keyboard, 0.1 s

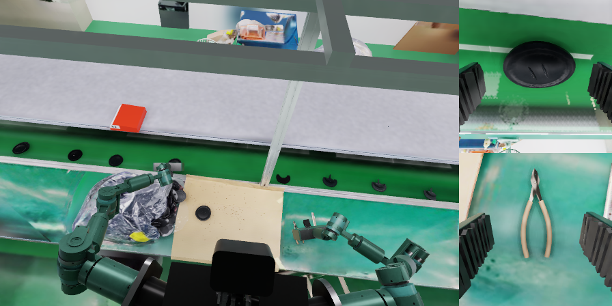R 392 1259 396, -6 93 35, 99 0 16, 63. L -290 1305 778, -1 85 52, -100 0 -1, 79. Camera 1349, 2 83 56, 100 -3 0

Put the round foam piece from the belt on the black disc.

R> x1
